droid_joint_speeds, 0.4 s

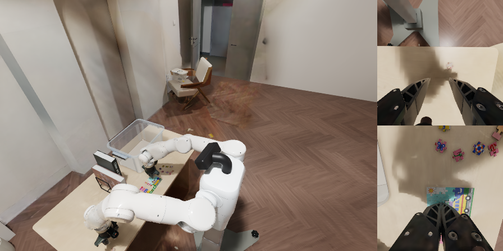R joints -2 -98 -65 -33 -110 -16 -57, 531 -51 19, 0 0 -100, -100 -9 0, 0. L joints -31 -59 93 -80 29 -38 5, 419 393 72, 0 0 -100, -11 99 0, 39. Camera -158 501 1169, 43 -67 -61, -84 -54 0

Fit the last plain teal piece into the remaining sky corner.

[0.05, 0.09, -0.01, -0.10, -0.01, 0.05, 0.04, 1.00, 0.00, 0.00, 0.00, 0.00, 0.00, 0.00, 0.00, 0.54]
